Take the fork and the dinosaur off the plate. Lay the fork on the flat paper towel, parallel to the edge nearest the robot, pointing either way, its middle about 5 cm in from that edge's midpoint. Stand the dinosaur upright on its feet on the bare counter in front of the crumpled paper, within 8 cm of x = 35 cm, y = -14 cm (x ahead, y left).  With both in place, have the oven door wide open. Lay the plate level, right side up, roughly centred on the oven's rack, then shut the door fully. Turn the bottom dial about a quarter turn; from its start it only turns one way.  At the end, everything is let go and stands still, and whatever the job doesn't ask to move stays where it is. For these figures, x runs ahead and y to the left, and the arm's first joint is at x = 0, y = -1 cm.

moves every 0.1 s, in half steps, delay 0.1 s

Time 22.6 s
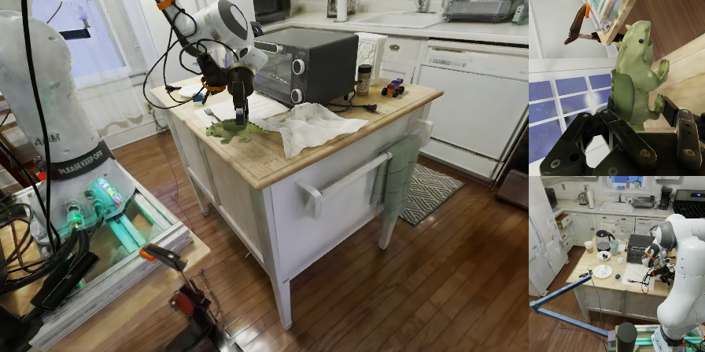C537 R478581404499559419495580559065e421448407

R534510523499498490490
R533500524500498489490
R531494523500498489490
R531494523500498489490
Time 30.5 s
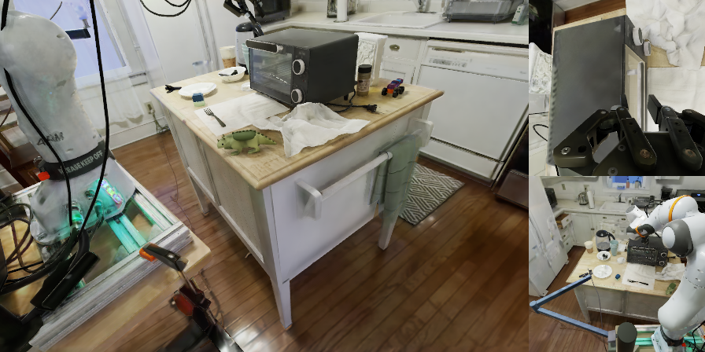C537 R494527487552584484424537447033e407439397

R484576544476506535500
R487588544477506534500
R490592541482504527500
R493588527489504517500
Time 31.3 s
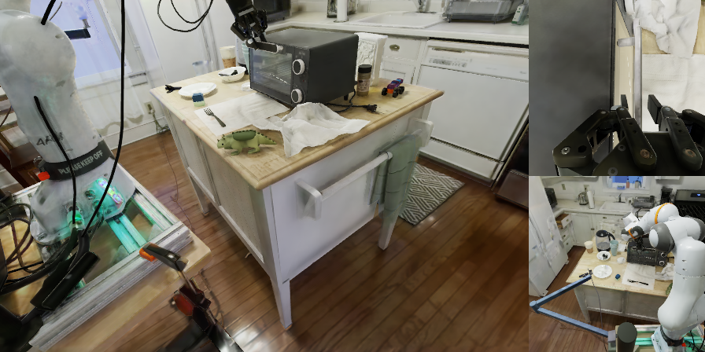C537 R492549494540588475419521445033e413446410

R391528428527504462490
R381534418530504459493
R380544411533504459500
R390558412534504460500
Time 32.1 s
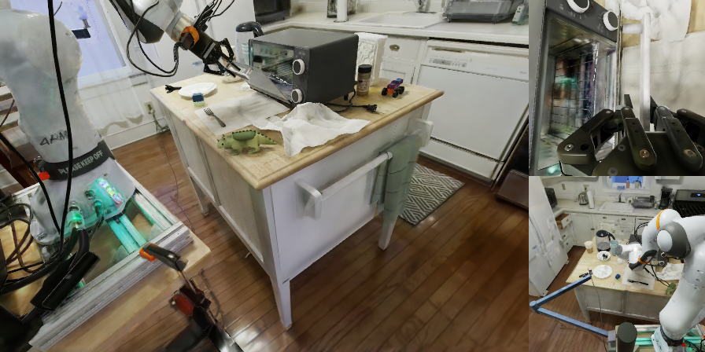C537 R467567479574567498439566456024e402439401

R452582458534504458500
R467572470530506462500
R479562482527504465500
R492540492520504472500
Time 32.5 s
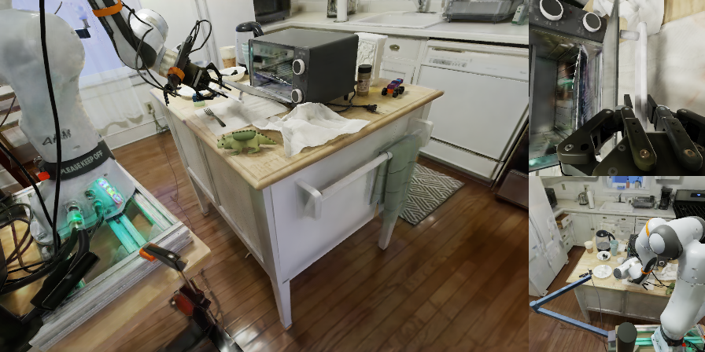C537 R460580473584553506451581466024e400443408

R499522496517504477500
R504502501513504484500
R508488506510502487500
R500474506508502489500
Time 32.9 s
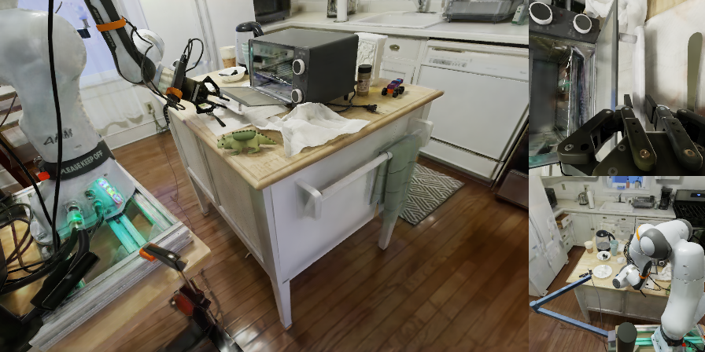C537 R459586472587548507456584470024e399447415

R487466504507502490500
R459452504507500490500
R434440501508500492500
R405442521510486496500
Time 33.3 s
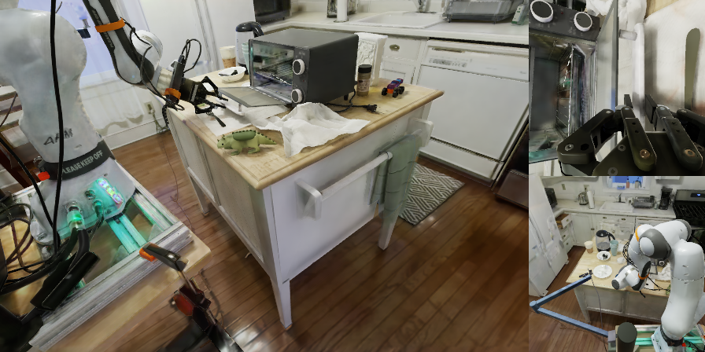C537 R455585474588547509457585470023e398446415

R390446540511472500500
R380460558511456503500
R377474575513444507500
R377486583516438510500
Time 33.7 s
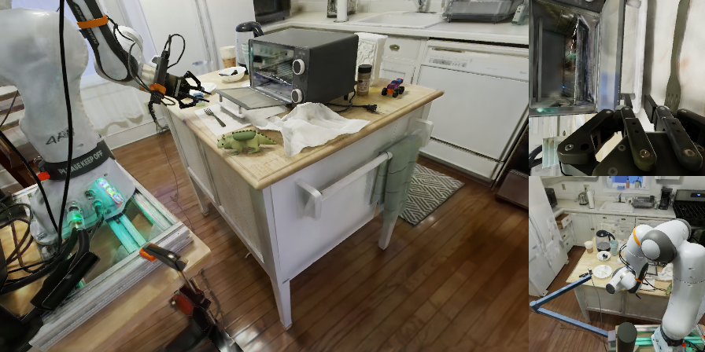C537 R437581485583548529462586465023e393444412

R376494588516436513500
R374496589514436514500
R371496592514436514500
R376496593514438514500
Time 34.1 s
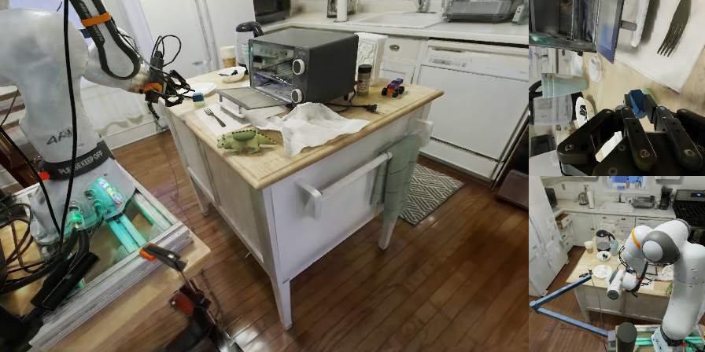C537 R418582500564551558470585457023e392444411

R380498595514442514500
R405504575510456513500
R429508557507468510500
R459508533504484507500
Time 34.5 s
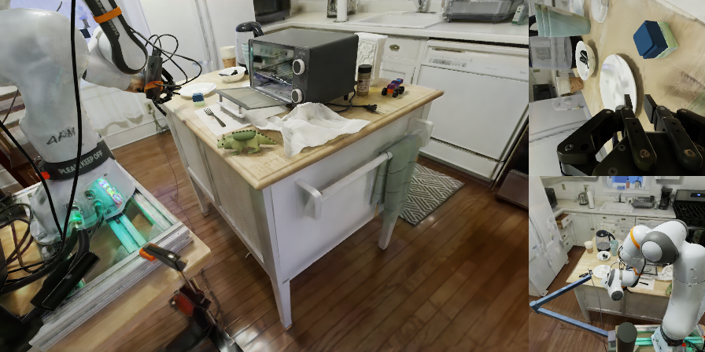C537 R402581512542550575479586454023e391444413

R477506517504492507500
R490504507503498506500
R494502503503500506500
hold
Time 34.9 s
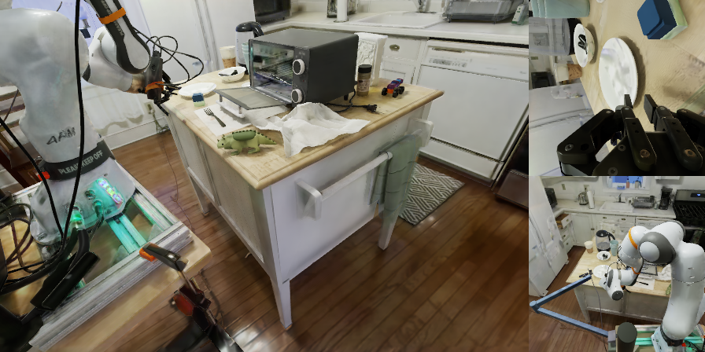C537 R400582514539550577480586454023e391445414

hold
hold
hold
hold
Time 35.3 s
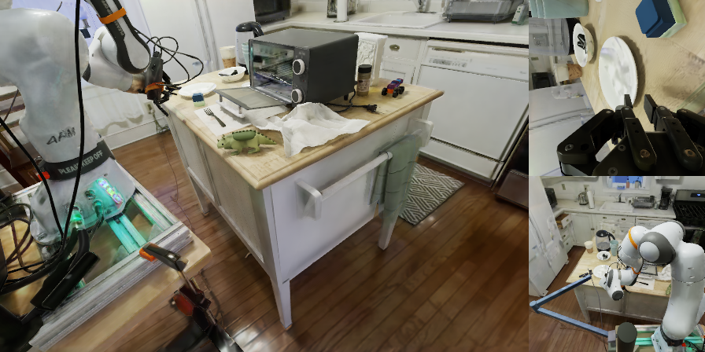C537 R399582514538550577478586455023e391446414

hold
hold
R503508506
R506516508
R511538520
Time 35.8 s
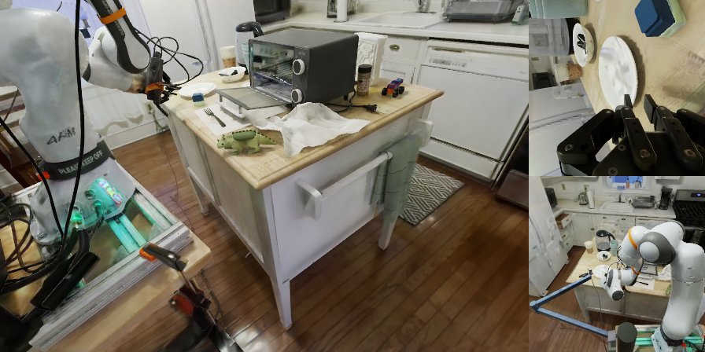C537 R399582514538550578477586455023e391446415

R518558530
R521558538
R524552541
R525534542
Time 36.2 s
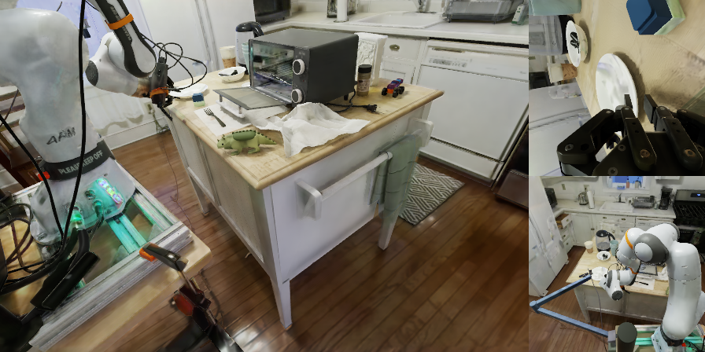C537 R401589518537551577477586454023e392450420

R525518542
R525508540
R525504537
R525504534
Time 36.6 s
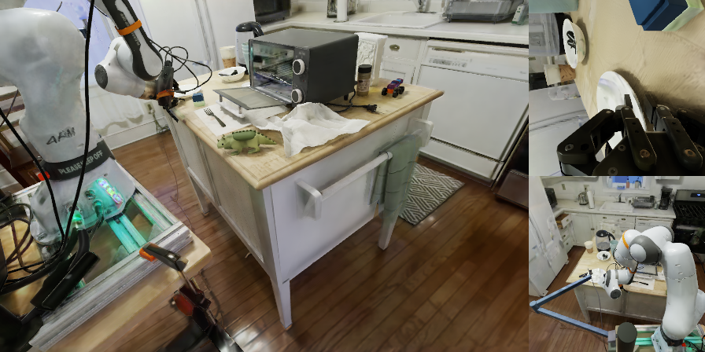C537 R403591524538550578477586455023e393454425

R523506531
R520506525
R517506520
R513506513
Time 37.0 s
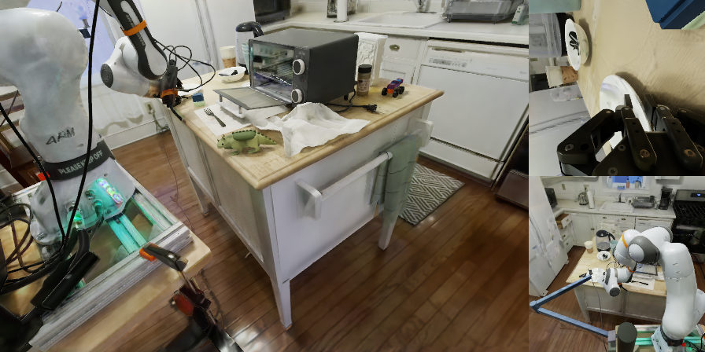C537 R405591528538550578476587456023e394455426

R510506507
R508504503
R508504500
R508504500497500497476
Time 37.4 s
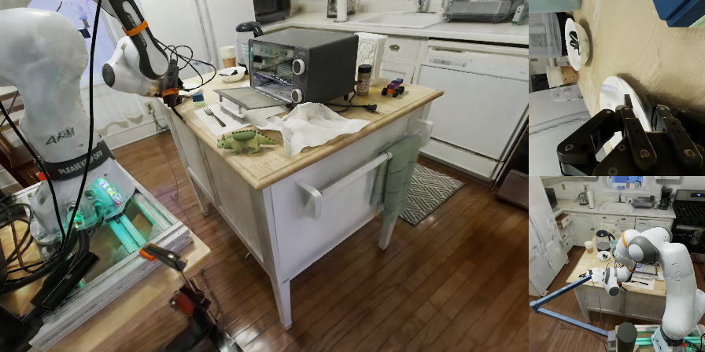C537 R405591528538550578476587456023e394456427

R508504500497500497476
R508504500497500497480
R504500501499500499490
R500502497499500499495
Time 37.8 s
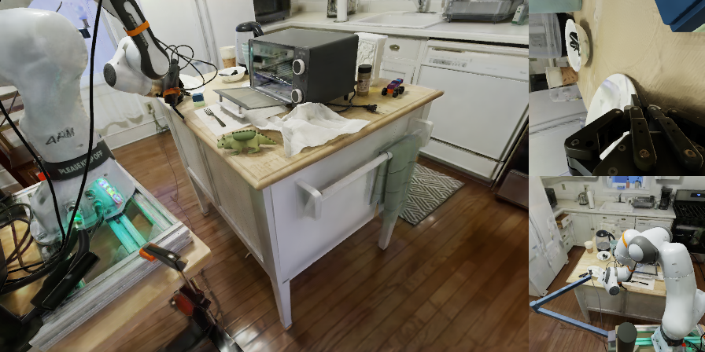C537 R407592529538550578478587455005e395456427

R497502497500500500495
R497502497500500500495
R497502497
R497502497
R497502497
R497502497
R493484487
R489466480
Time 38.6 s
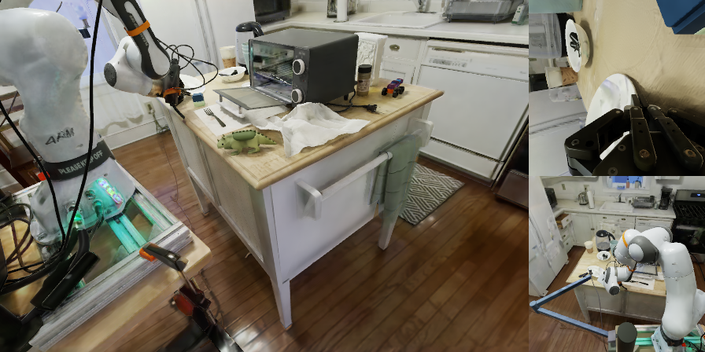C537 R407592529538550578478587455005e395456426

R487428479
R492390477
R511366472501510499495
R533352462504516499495
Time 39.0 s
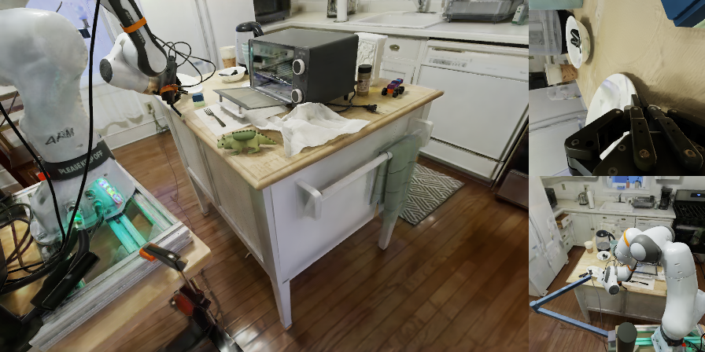C537 R405585528538552577477586453005e395452422

R568374435504532499495
R595398408504546499495
R619424387503558497495
R634436377504564496495
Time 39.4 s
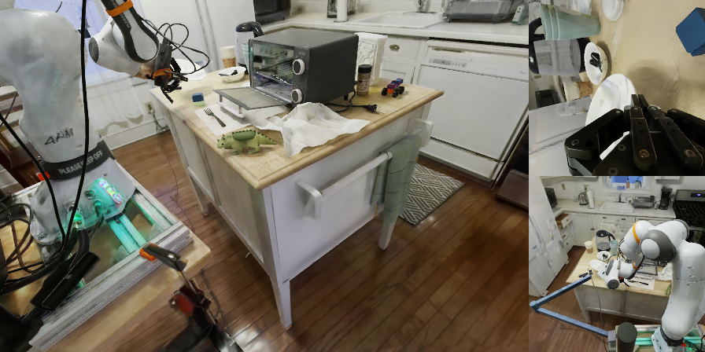C537 R415573519551552568468585458005e395444412

R636442373506562494495
R633442373506558494495
R627446373506546494495
R620448371506536494495
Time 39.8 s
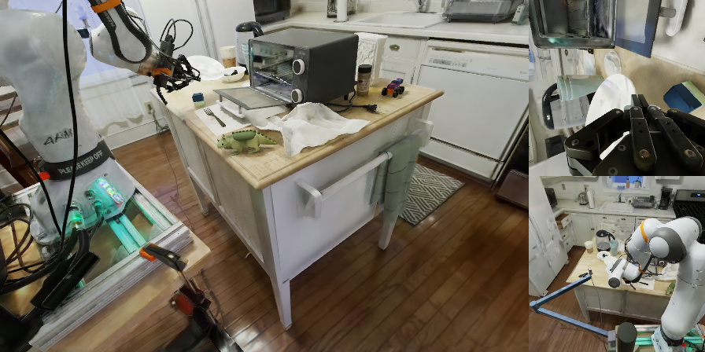C537 R434570502569552550459585469005e396440404

R612452371506524494495
R605456367507516496495
R593456373508508497495
R586460377510504499495
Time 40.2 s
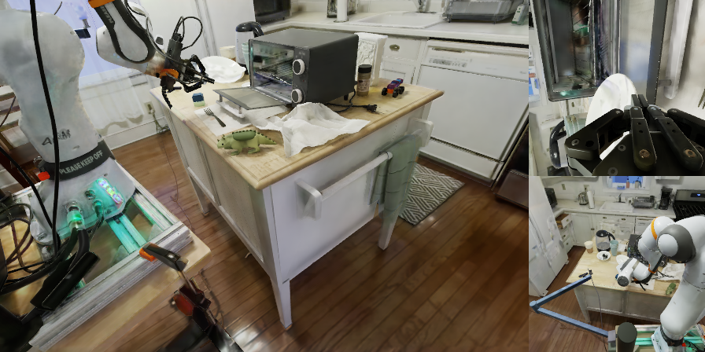C537 R450569484575551542458586471005e398437396

R565462401510502501495
R547464425511502503495
R523464458513502501495
R507466482513500501495
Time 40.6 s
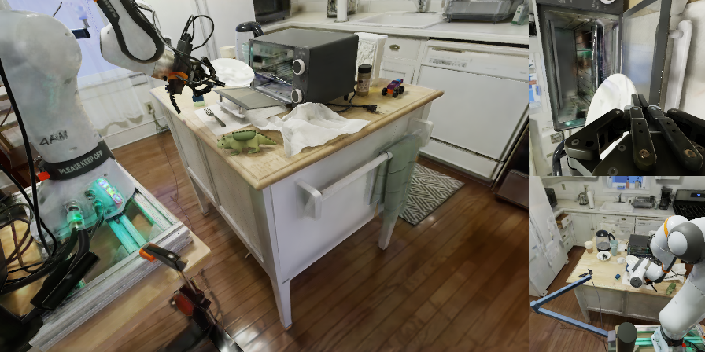C537 R459568471575551541458586471005e399434388

R500468494511500500495
R500470500511500500495
R501472501511502500495
R501472501511502500495
